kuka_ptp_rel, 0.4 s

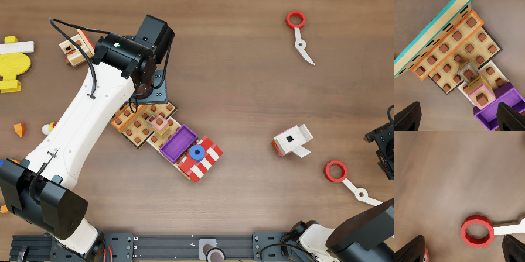R joints -47 86 65 -60 -11 17, 221 -436 126, 24 1 -97, -86 -46 -22, 67. L joints -26 103 99 -78 -9 -30, 334 115 192, 18 9 -98, 9 -99 -8, 64. Camera 32 -2 896, 29 -1 -96, 0 -100 1

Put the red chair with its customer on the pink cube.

R: PTP_REL {A1 -4.31, A2 8.39, A3 5.99, A4 -0.98, A5 2.93, A6 -6.03}
R: GRIP(67.0)
L: PTP_REL {A1 5.69, A2 1.79, A3 0.76, A4 4.24, A5 -1.19, A6 1.07}
L: GRIP(64.6)
